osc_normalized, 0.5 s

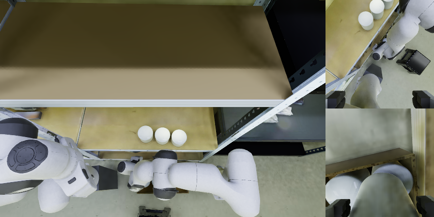R 80 110 -335, 0 -34 -94, 99 -15 6, 78. L 33 224 442, 2 -2 -100, -81 -59 0, 78. Camera -23 -48 1092, 41 0 -91, 2 -100 1

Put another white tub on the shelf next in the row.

[0.003, -0.001, 0.002, 0.000, 0.000, 0.000, -1.00, 0.000, 0.000, 0.000, 0.000, 0.000, 0.000, -1.00]
